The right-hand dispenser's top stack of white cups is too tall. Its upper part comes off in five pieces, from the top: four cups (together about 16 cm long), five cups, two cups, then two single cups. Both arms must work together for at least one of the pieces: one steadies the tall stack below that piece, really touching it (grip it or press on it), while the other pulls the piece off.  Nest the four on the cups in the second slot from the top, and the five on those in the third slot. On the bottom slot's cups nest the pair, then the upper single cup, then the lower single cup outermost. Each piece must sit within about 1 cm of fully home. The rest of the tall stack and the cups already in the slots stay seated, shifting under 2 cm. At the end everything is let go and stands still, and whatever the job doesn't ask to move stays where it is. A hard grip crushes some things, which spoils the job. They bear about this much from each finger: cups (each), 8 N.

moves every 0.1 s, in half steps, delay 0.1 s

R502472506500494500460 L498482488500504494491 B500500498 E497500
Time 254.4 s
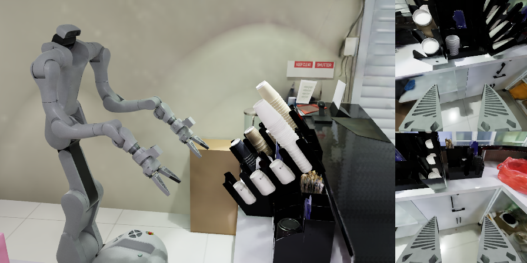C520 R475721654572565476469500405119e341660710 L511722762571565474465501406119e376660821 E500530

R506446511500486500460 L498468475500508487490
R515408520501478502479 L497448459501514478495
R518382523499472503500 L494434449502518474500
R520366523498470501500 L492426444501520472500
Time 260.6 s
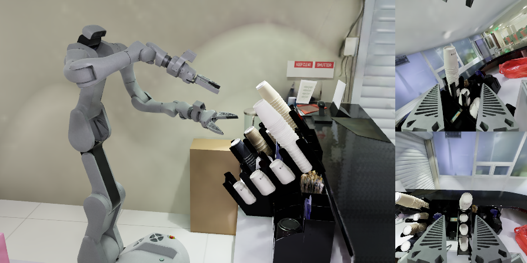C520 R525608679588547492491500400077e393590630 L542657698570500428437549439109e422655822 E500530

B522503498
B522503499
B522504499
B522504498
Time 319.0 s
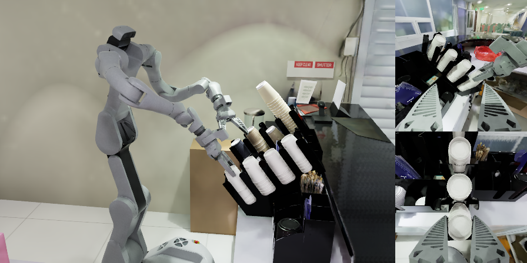C520 R546707668564576490486499401067e432607626 L551678714533550420407501462119e458646834 E500530

R501532502500498500507
R491520504501498502507
R490512502
R489512498
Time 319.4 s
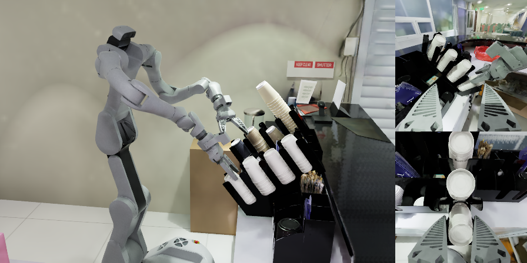C520 R548711669565576491487499401073e434609627 L551678714533550420407501462119e458646834 E500530

R489512498
R489512500
R494508500
R496506500
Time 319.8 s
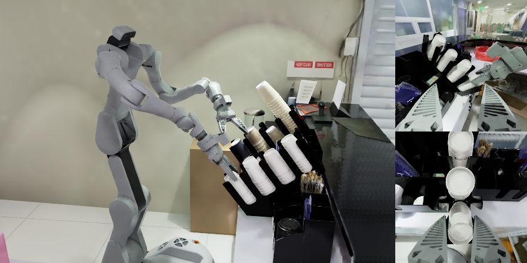C520 R547711669564576491487499401073e433610627 L551678714533550420407501462119e458646834 E500530

R496504500
R496504501
hold
hold
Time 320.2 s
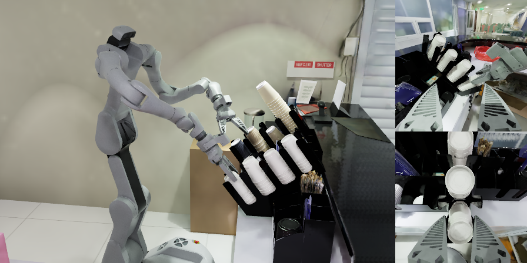C520 R547712669564576491487499401073e433609627 L551678714533550420407501462119e458646834 E500530

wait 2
R488484502
R477468502
R472452500
R467446498
R465442498
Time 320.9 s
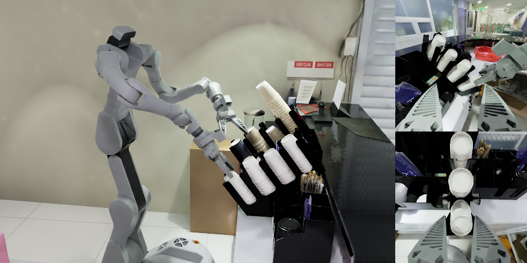C520 R542707670564577491487499401073e430607624 L551678714533550420407501462119e458646834 E500530

R467442498
R471446498
R474452499
R486470497
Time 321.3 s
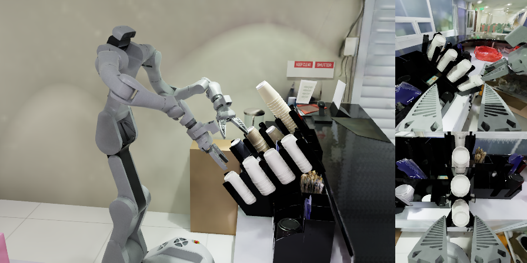C520 R534697671564577491487499401073e425602621 L551678714533550420407501462119e458646834 E500530

R499486496
R502494495
R501496497
R501496497
R501496497
R501496497
hold
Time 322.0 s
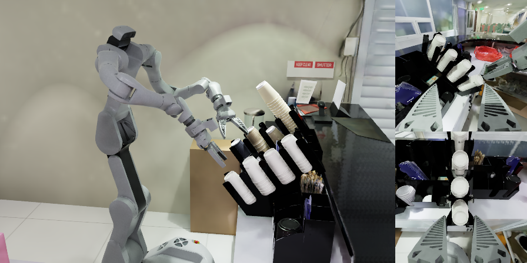C520 R533694670564576491487499401073e423601620 L551678714533550420407501462119e458646834 E500530

hold
hold
hold
hold
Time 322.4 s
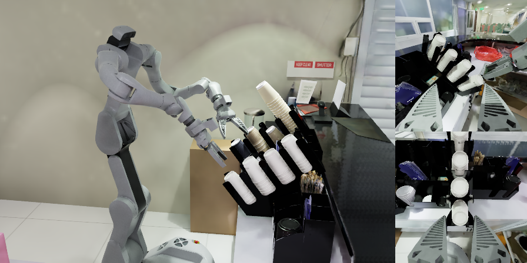C520 R533694670564576491487499401073e423601620 L551678714533550420407501462119e458646834 E500530

hold
hold
hold
hold
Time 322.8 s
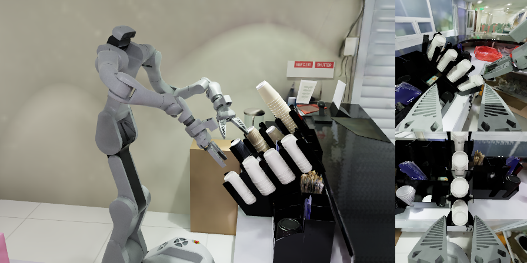C520 R533694670564576491487499401073e423601620 L551678714533550420407501462119e458646834 E500530

hold
hold
hold
hold
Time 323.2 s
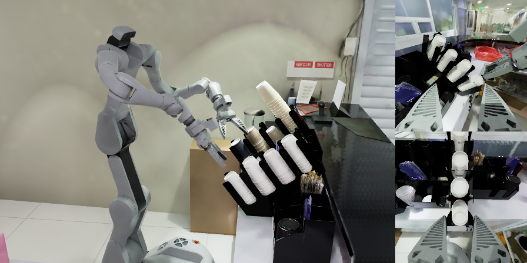C520 R533694670564576491487499401073e423601620 L551678714533550420407501462119e458646834 E500530

done
